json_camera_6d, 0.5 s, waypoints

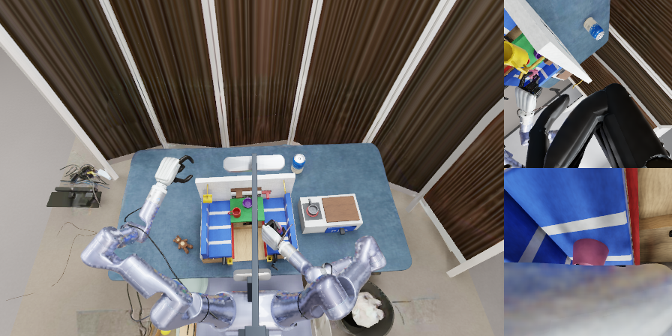R 110 264 1302, 33 -11 94, -94 -17 31, 52, tips -21 87 130, -33 129 147, -31 77 88, -46 80 76, -61 81 63. L -243 6 1171, 87 3 50, 11 -99 -13, 48, tips 21 89 121, 42 129 141, 32 81 73, 48 82 65, 64 82 55. Camera 1389, 0 -51 -86
{"right": {"position": [0.110, 0.264, 1.302], "rotation": [-0.127, 0.980, 0.156, -0.936, -0.170, 0.307], "gripper": 0.052, "thumb": [-0.021, 0.087, 0.130], "index": [-0.033, 0.129, 0.147], "middle": [-0.031, 0.077, 0.088], "ring": [-0.046, 0.080, 0.076], "little": [-0.061, 0.081, 0.063]}, "left": {"position": [-0.243, 0.006, 1.171], "rotation": [-0.487, -0.166, 0.857, 0.111, -0.986, -0.127], "gripper": 0.048, "thumb": [0.021, 0.089, 0.121], "index": [0.042, 0.129, 0.141], "middle": [0.032, 0.081, 0.073], "ring": [0.048, 0.082, 0.065], "little": [0.064, 0.082, 0.055]}}

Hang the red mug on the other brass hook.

{"right": {"position": [0.106, 0.257, 1.278], "rotation": [-0.127, 0.979, 0.159, -0.936, -0.171, 0.308], "gripper": 0.060, "thumb": [-0.020, 0.088, 0.130], "index": [-0.033, 0.129, 0.147], "middle": [-0.031, 0.077, 0.088], "ring": [-0.046, 0.080, 0.076], "little": [-0.061, 0.081, 0.063]}, "left": {"position": [-0.242, 0.006, 1.171], "rotation": [-0.489, -0.164, 0.857, 0.110, -0.986, -0.126], "gripper": 0.055, "thumb": [0.021, 0.089, 0.120], "index": [0.042, 0.129, 0.141], "middle": [0.032, 0.081, 0.073], "ring": [0.048, 0.082, 0.065], "little": [0.064, 0.082, 0.055]}}
